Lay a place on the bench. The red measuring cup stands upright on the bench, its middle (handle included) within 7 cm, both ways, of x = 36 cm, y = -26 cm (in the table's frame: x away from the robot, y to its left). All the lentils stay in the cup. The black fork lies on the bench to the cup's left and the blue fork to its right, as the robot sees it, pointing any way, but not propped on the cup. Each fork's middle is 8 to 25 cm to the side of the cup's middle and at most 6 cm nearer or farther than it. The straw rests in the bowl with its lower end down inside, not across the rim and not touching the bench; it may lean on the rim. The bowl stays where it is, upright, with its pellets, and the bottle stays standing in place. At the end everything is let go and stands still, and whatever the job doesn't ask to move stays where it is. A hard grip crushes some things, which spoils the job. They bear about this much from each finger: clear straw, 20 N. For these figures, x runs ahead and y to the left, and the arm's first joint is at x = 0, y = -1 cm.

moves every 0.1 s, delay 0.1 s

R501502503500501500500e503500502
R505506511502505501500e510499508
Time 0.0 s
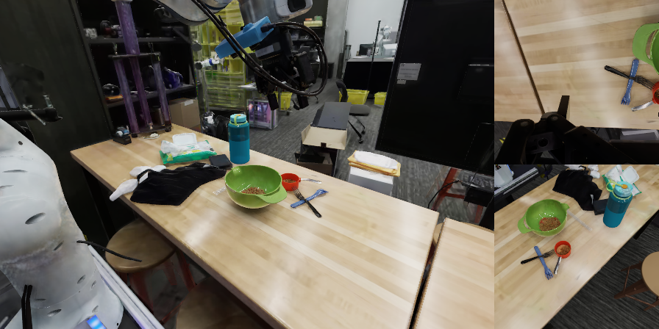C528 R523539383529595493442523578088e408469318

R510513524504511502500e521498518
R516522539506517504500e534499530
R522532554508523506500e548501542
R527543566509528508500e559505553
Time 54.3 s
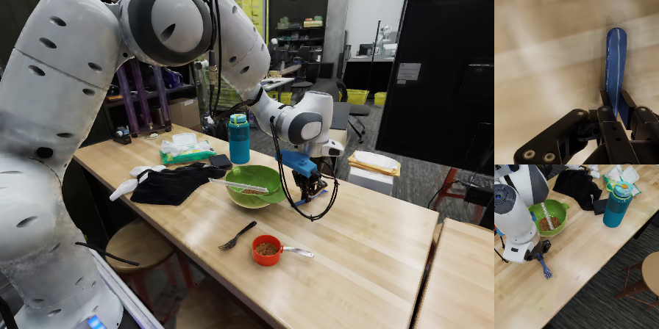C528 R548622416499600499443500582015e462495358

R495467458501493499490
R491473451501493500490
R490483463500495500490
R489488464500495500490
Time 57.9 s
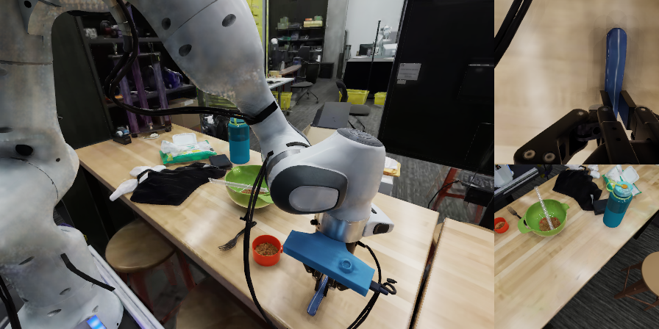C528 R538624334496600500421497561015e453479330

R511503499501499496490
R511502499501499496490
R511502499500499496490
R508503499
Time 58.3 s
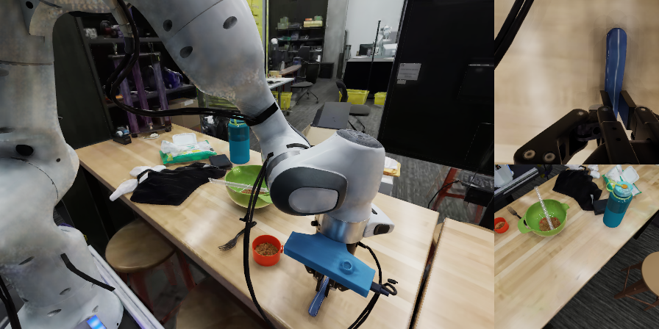C528 R539624334498600500421499561015e453480330

R505502499
R503502499
hold
hold
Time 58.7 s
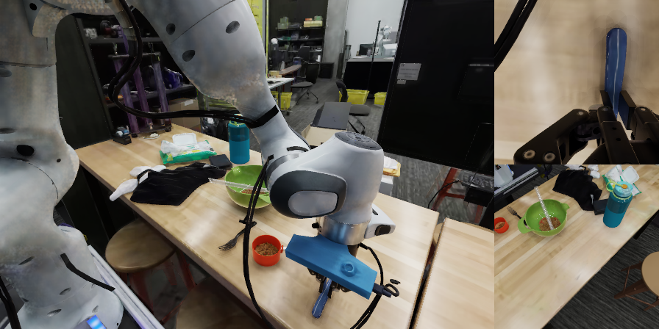C528 R540625333500600500420500560015e454480330

hold
hold
hold
hold
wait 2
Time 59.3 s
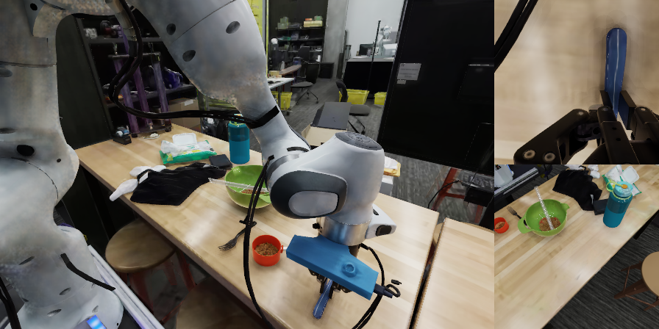C528 R541625333500600500420500560015e454480330

hold
R499500500500501500535
R499499500500501500535
R499490500500501500535
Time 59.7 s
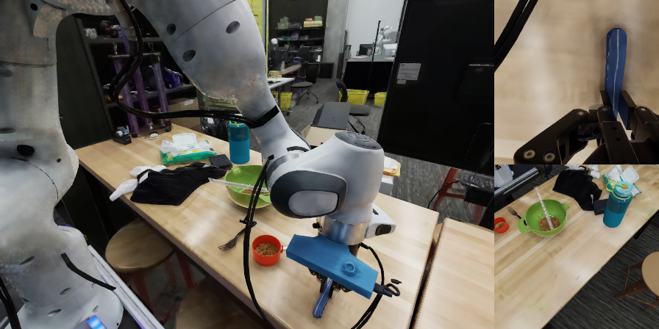C528 R541625333500600500420500560024e454480330

R499480500500500500526
R499463500500500501517
R496447500500500501509
R495433500
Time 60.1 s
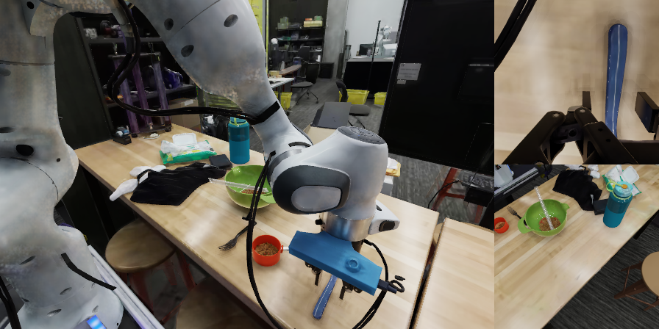C528 R542619334500600500420500560050e451478329

R493426499
R491431497
R490440496
R489461496
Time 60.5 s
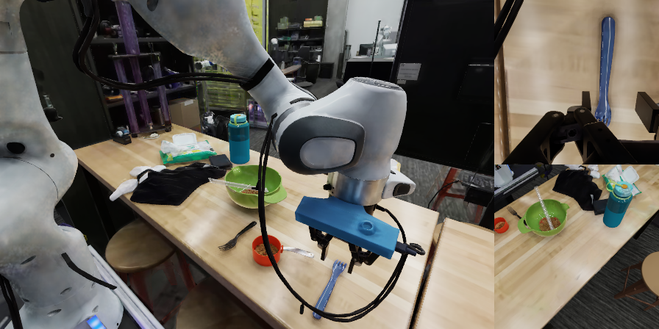C528 R543600334501600502420500560050e441474327

R490479496
R491492496498502502500
R492498495498502502500
R493498495498501501500
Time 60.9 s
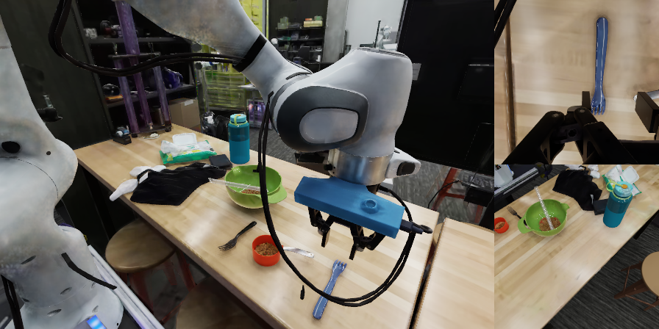C528 R542595334500600502420499560050e437472326

R495498496
R495498498
R496498499
R496497500
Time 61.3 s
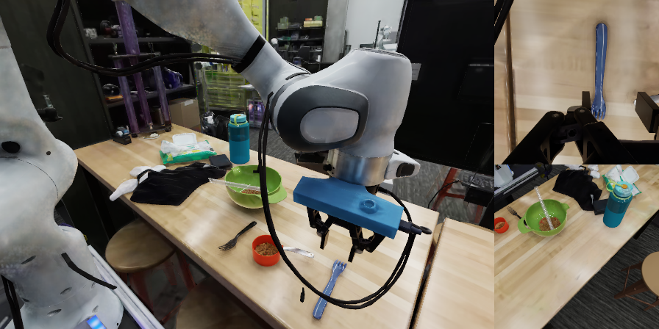C528 R541595333500600500420500561050e437472326

R497498500
R498498500
hold
hold
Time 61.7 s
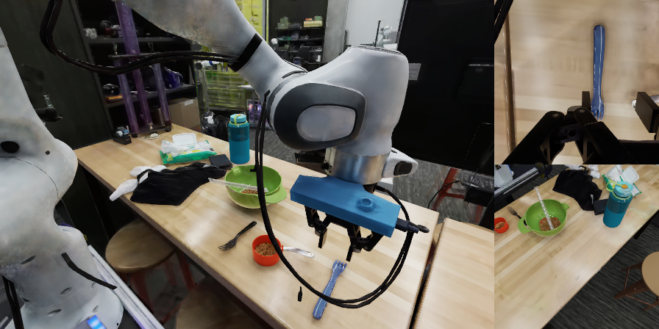C528 R540594333500600500420500561050e436472326

hold
hold
hold
hold
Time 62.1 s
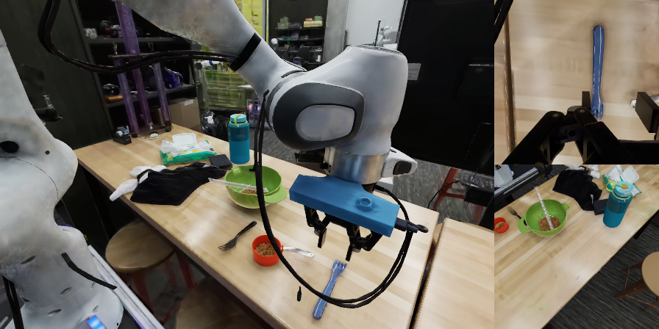C528 R540594333500600500420500561050e435471326

hold
hold
hold
hold
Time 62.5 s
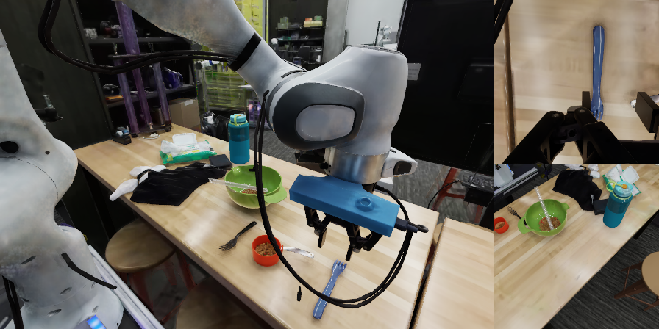C528 R540594333500600500420500561050e435471326

hold
hold
hold
hold
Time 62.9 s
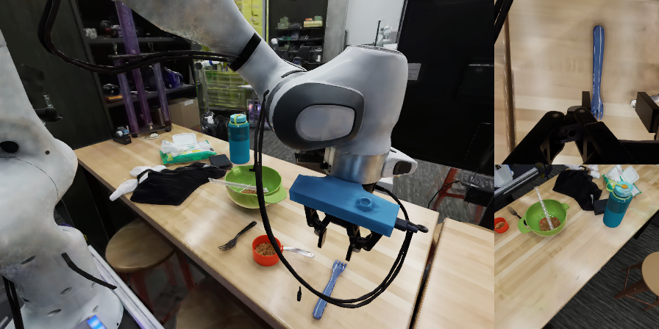C528 R540594333500600500420500561050e435471326

done
